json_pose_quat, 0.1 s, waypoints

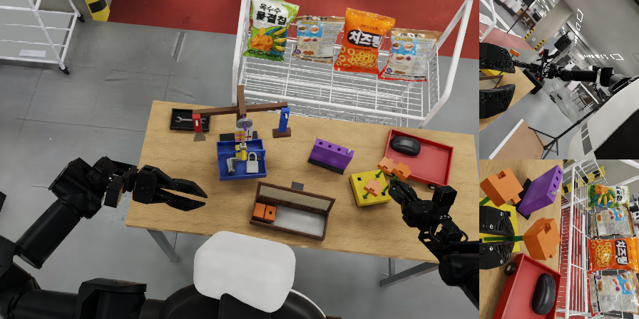R 478 -430 113, 80 32 -51, 27 -95 -18, 7. L 309 123 314, -15 -98 -13, -72 19 -66, 21. Camera -8 16 1328, 39 2 -92, 9 -100 2
{"right": {"position": [0.478, -0.430, 0.113], "rotation": [0.144, -0.864, -0.077, -0.476], "gripper": 0.007}, "left": {"position": [0.309, 0.123, 0.314], "rotation": [0.313, 0.254, -0.706, 0.582], "gripper": 0.021}}

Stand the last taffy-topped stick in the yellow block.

{"right": {"position": [0.476, -0.432, 0.107], "rotation": [0.146, -0.868, -0.072, -0.470], "gripper": 0.000}, "left": {"position": [0.311, 0.124, 0.312], "rotation": [0.313, 0.258, -0.707, 0.580], "gripper": 0.022}}
